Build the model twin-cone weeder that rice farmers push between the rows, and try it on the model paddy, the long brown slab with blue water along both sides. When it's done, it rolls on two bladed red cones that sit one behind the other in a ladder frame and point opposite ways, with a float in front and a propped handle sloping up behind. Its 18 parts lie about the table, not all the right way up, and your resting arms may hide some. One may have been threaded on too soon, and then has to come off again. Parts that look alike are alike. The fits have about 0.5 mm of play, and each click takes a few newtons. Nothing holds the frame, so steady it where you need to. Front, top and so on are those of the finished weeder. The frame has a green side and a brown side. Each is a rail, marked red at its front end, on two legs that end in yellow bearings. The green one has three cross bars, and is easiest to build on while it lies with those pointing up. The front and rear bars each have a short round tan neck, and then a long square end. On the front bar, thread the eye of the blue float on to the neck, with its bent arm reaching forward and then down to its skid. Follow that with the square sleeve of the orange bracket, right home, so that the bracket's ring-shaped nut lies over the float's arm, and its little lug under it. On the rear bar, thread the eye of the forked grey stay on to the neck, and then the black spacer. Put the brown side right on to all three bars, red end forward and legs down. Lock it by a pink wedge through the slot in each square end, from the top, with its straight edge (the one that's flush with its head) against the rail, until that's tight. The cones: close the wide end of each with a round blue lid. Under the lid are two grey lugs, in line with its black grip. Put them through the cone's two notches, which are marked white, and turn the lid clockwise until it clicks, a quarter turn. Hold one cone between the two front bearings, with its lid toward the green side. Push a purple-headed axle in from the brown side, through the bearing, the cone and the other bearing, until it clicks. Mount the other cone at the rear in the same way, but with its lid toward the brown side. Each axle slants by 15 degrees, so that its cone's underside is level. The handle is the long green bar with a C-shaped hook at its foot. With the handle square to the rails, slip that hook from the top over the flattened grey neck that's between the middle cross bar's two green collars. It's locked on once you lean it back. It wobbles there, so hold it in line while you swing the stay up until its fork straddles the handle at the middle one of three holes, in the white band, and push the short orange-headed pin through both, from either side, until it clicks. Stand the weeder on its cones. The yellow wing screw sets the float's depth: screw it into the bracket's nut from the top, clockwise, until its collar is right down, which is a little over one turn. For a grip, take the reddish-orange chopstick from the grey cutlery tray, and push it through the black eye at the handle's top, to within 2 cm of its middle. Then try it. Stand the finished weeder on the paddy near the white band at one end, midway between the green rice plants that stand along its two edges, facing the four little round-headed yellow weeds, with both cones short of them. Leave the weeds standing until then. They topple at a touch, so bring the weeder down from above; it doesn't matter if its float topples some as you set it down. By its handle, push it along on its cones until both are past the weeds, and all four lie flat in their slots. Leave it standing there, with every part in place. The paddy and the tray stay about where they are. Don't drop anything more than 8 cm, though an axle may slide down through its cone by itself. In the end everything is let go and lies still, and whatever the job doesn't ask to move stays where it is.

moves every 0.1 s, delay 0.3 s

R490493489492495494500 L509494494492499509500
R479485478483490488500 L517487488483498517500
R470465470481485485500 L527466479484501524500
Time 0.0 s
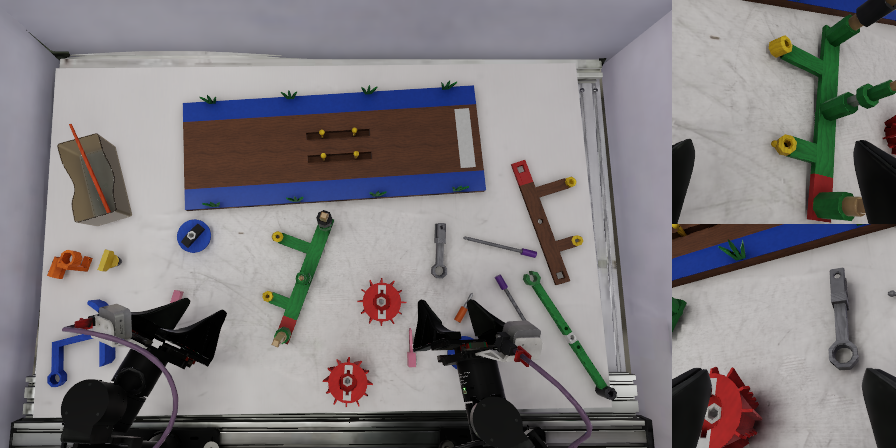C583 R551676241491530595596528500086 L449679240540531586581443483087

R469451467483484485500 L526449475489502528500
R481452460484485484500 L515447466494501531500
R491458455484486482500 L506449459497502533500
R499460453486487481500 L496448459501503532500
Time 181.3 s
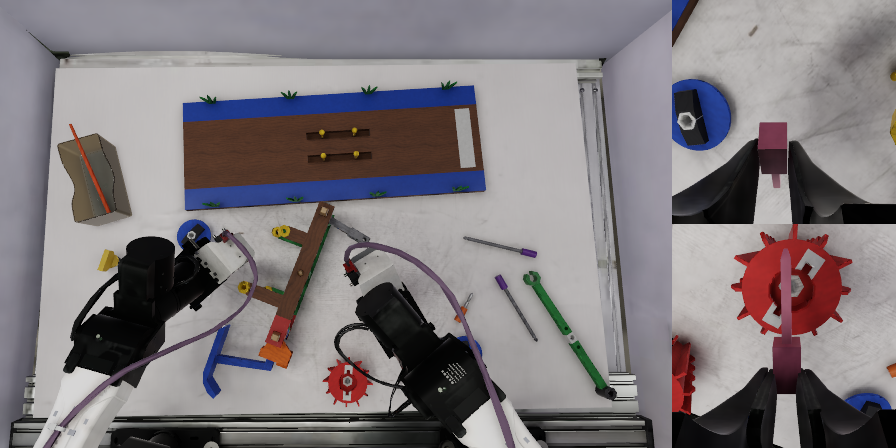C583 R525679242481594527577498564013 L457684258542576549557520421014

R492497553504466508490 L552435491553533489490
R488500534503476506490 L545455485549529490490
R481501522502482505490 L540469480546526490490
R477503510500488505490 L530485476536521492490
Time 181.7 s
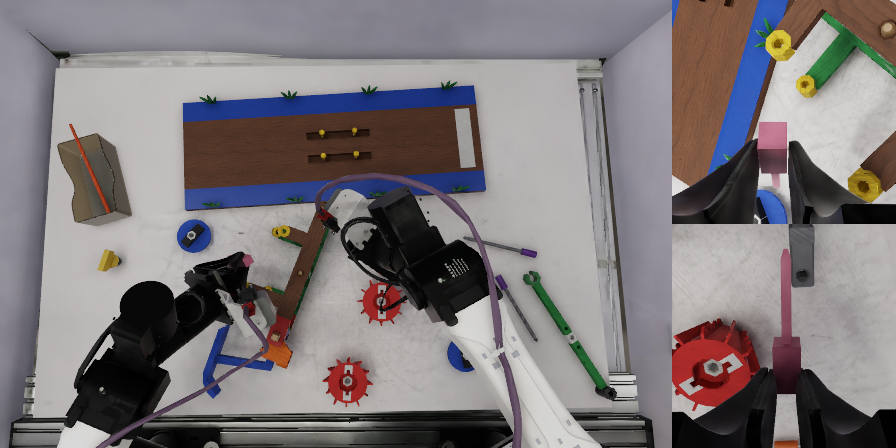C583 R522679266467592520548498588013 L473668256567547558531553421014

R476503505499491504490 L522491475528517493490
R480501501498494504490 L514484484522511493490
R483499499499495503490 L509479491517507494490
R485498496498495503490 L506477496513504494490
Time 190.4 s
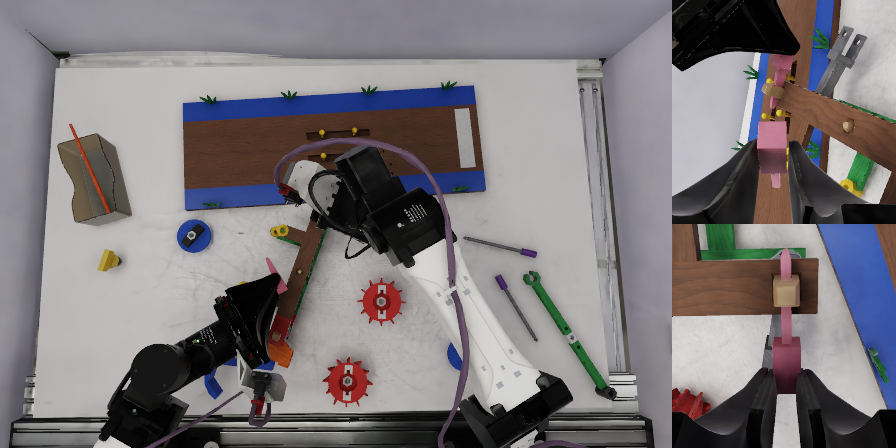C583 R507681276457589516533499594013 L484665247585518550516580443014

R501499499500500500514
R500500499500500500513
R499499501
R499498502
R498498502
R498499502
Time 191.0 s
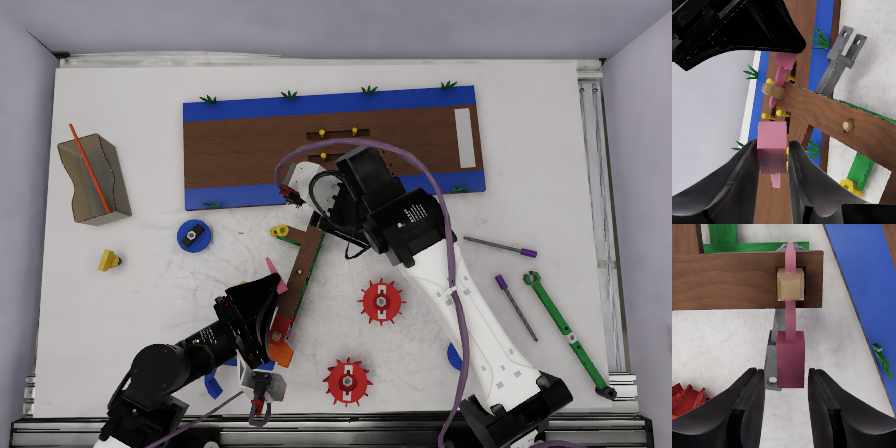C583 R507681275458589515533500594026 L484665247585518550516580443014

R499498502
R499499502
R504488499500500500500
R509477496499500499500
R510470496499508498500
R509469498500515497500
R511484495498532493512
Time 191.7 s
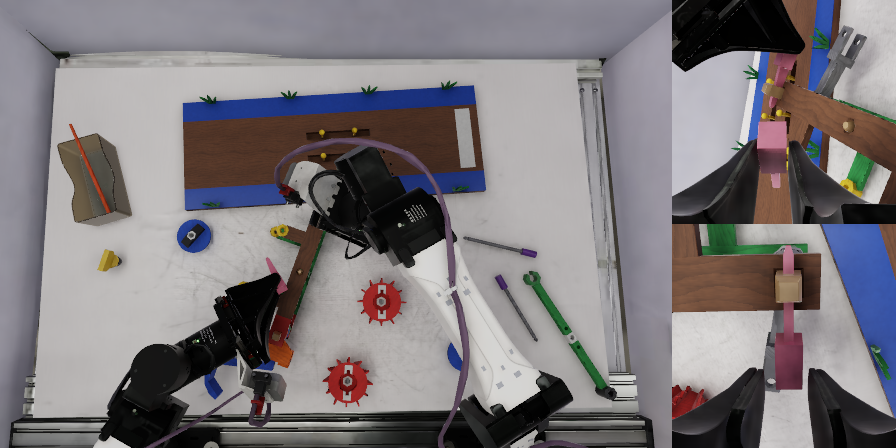C583 R507680276457589515533500594026 L484665247585518550516580443014

R514492493496547490512
R509496491498560489518
R505494491501568489510
R501493496508570493516
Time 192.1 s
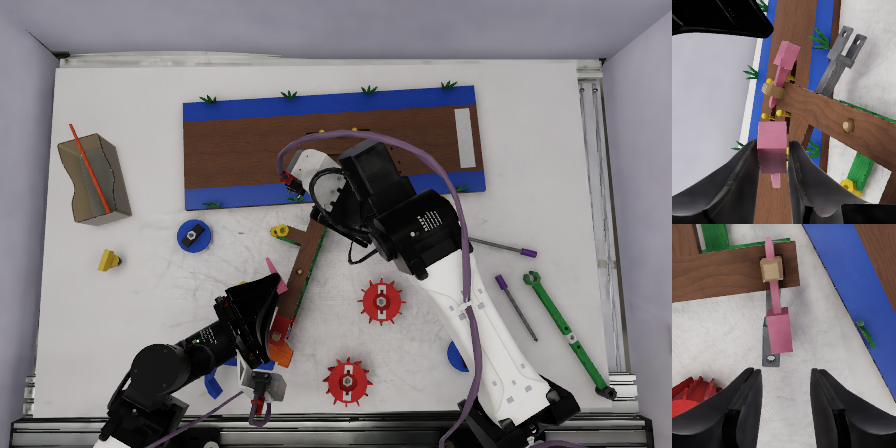C583 R509672276464590525552497586037 L484665247585518550516580443014

R500496502513570496510
R501504505519568501514
R500502509525567505508
R499502513527558506514
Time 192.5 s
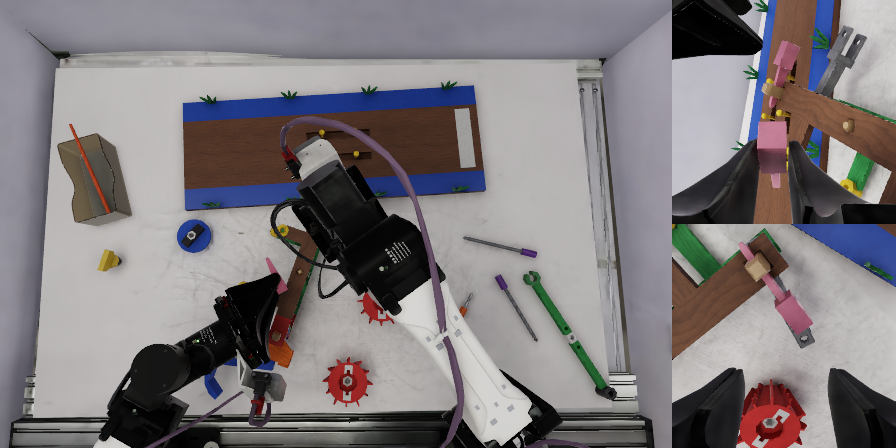C583 R506666272488589543590492543054 L484665247585518550516580443014

R497492515529549508509
R499490520525536507511
R504497522519527504506
R511509524512517500500
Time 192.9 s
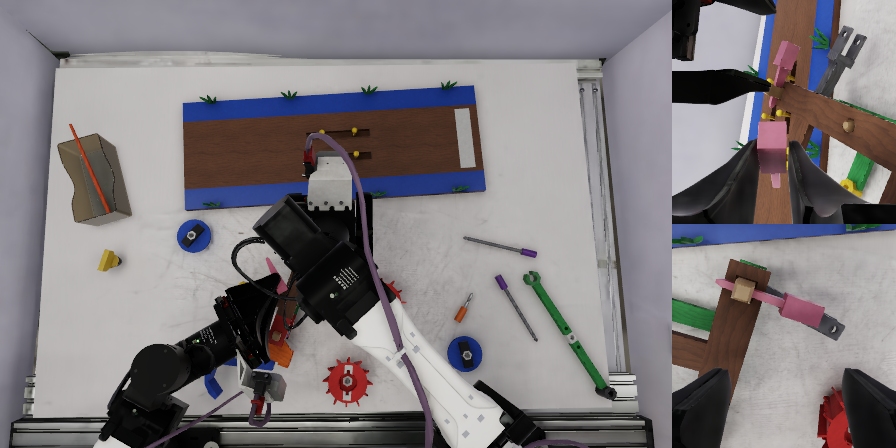C583 R503670270510582556599491496066 L484665247585518550516580443014

R515519526507511497500
R514521522504507496500
R512517516503505495500
R512510514503504495500
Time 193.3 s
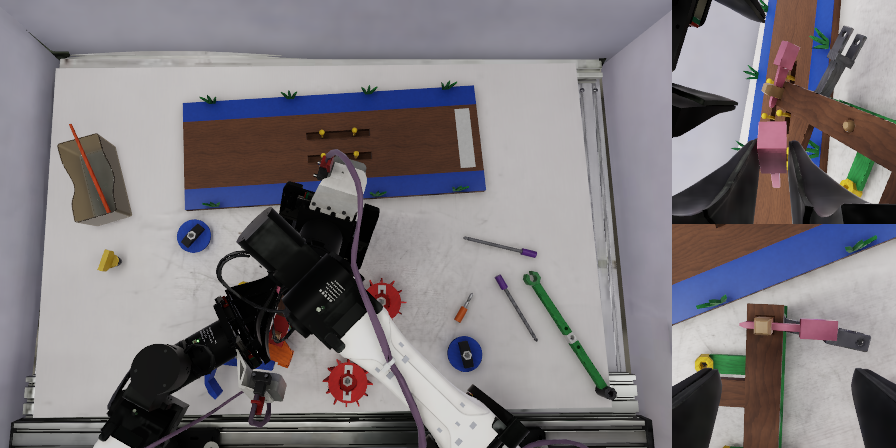C583 R501668274517574566596503472074 L484665247585518550516580443014

R511508510502504495500
R511508509502504494500
R512508508501504494500
R511508507501503495500
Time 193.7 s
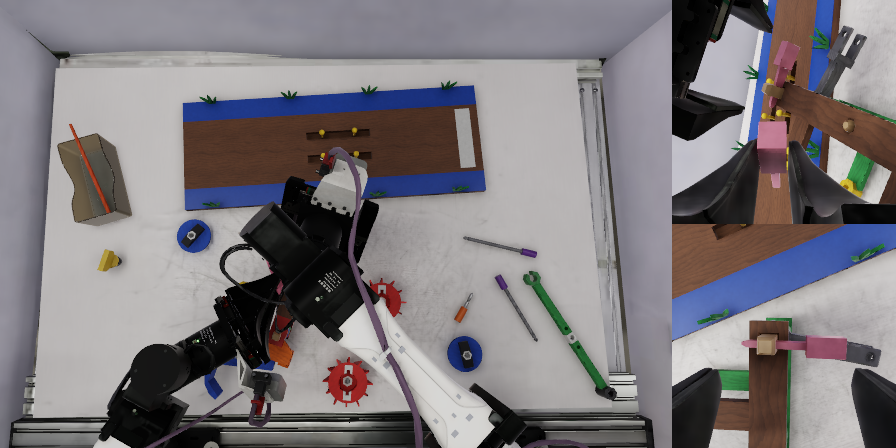C583 R501670276518573566596503471074 L484665247585518550516580443014

R508509505500502496500
R505507503500501497500
R501504501
R499503500
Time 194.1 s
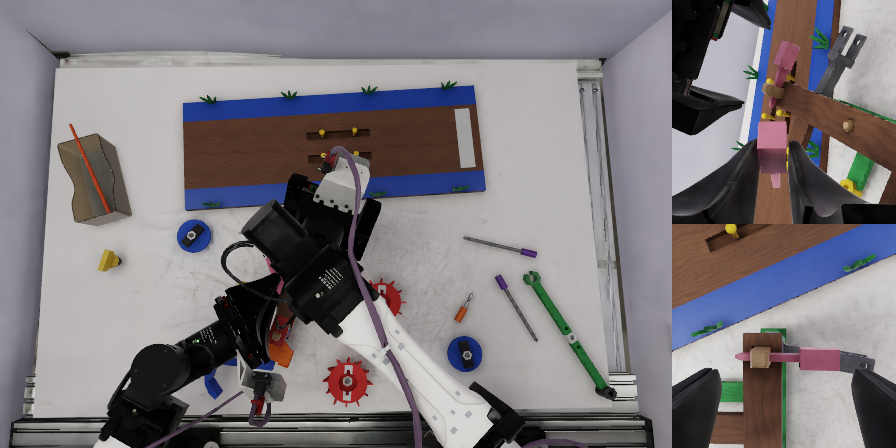C583 R503671278521571567595501468074 L484665247585518550516580443014

R498502499
R498501498
R499500498
R499500498
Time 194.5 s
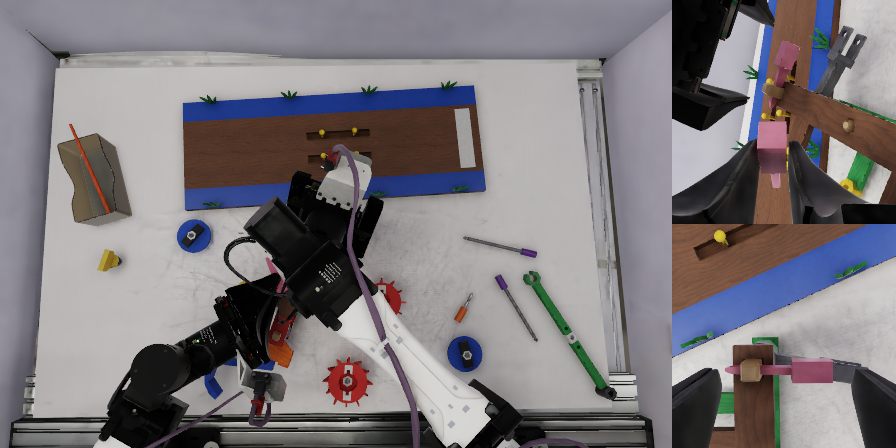C583 R505672279524570567594499467074 L484665247585518550516580443014

R498498499
R498497499
R498497499
R499497499
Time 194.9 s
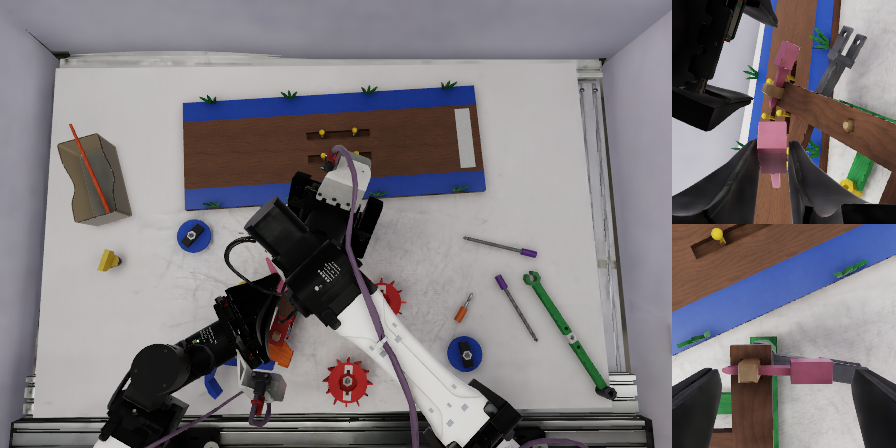C583 R505673279524571567594499467074 L484665247585518550516580443014

R499497500
R499497500
R499497500
R499497500
R500497500
R500497500
R496502497
R493507495501500502500
R492510494501500503500
R494510494
R496503496502501503500
R497496500503501504500
R500496501502502504500
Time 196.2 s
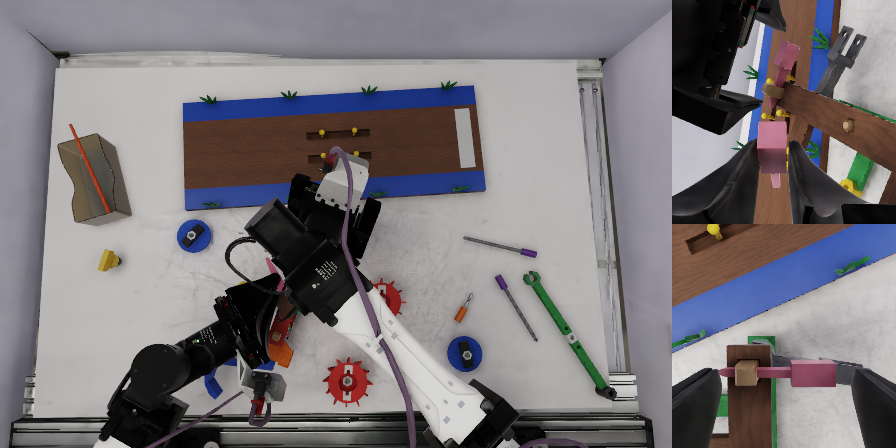C583 R505678278525571565595496468074 L484665247585518550516580443014

R503497501502502503500
R505498502501502502500
R504499501
R503496500
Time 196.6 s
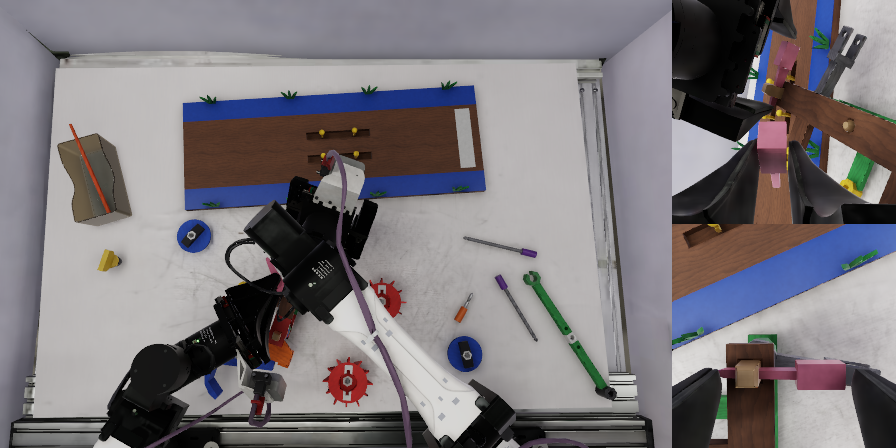C583 R504679278524571566595497468074 L484665247585518550516580443014

R503496500
R504496499
R504496499
R504496499
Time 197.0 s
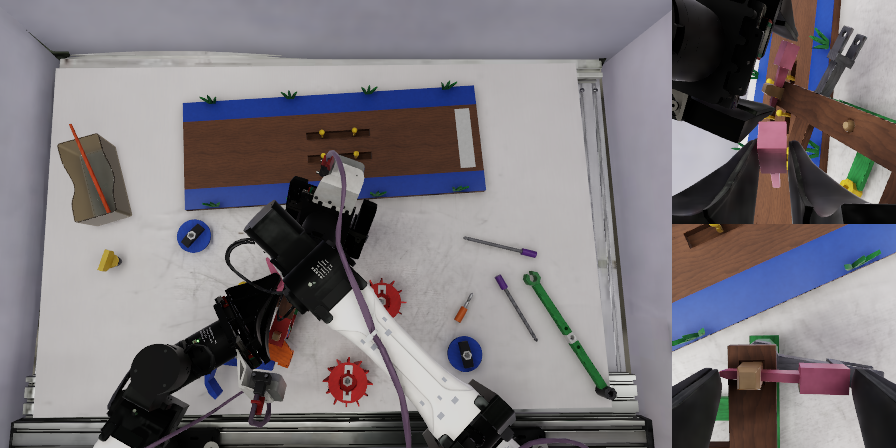C583 R503680278524571566595498468075 L484665247585518550516580443014

R504495499
R504495499
R504495499
R503496500
R502496500
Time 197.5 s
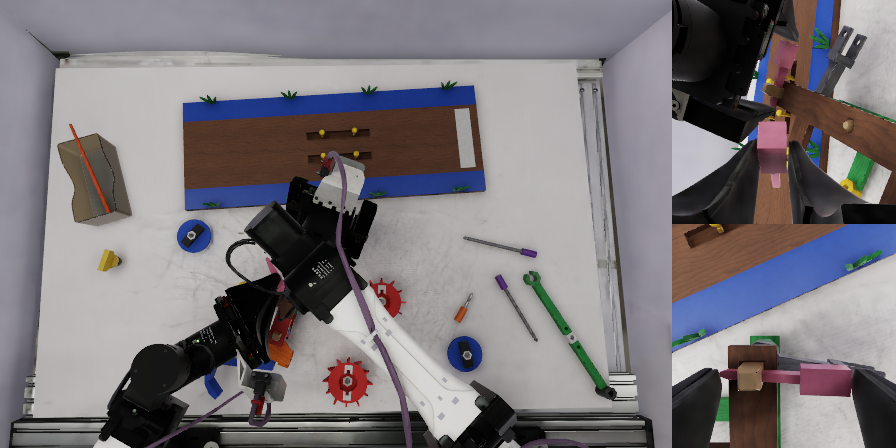C583 R504680278524571566595498468075 L484665247585518550516580443014

R500498500
hold
R498501498
R498501498
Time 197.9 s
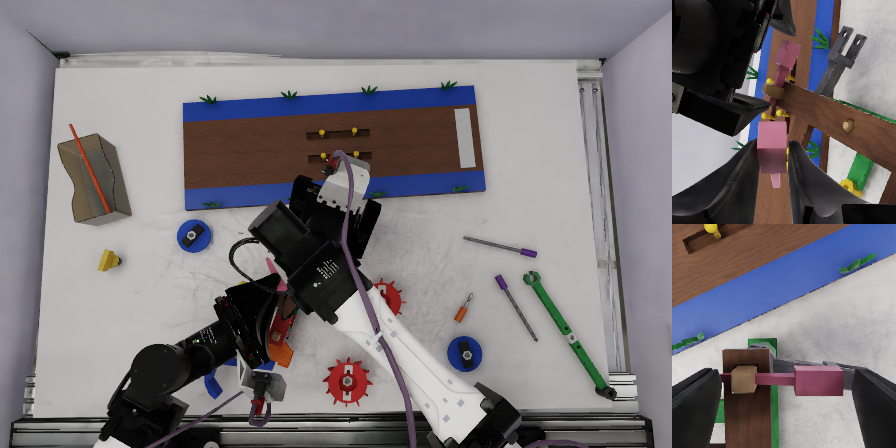C583 R505679279524571566594499467075 L484665247585518550516580443014

R498501498
R498501498
R498500499
R498500499
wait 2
R496500501500499500467
R494500500500499500467
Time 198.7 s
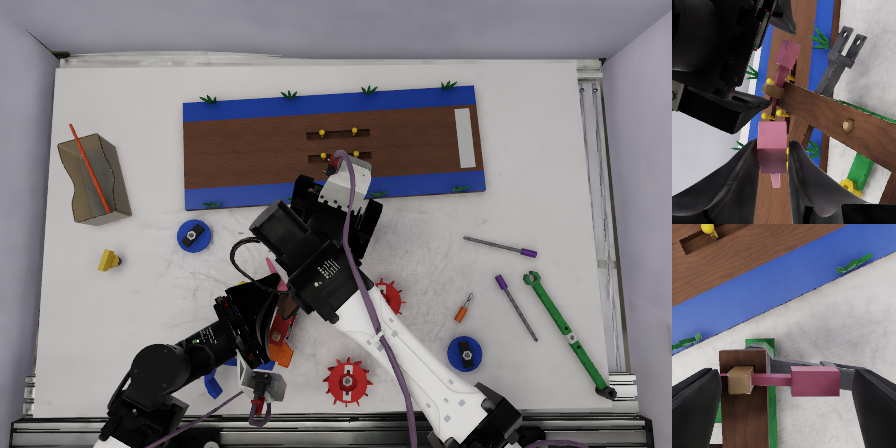C583 R505679279525571566594499466075 L484665247585518550516580443014

R494500501500499501475
R496501501500499500491
R496502501500499500491
R496502501500499499491
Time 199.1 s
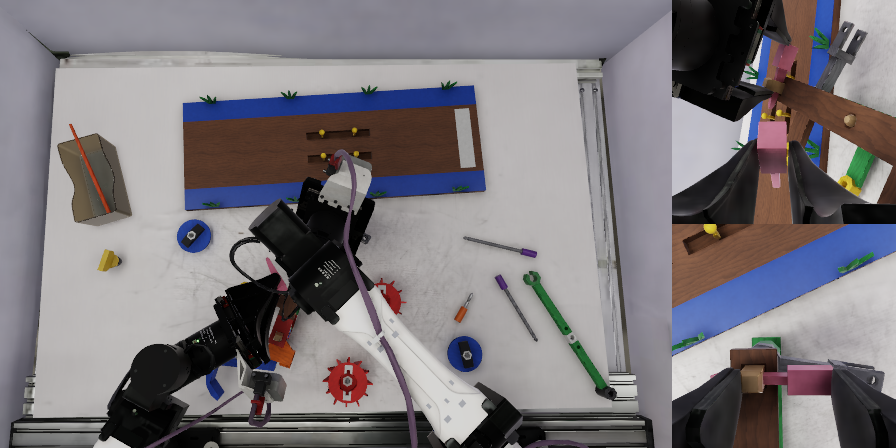C583 R505678279524571566594500466051 L484665247585518550516580443014

R496502501
R496502501
R496502501
R496503502
R497504502
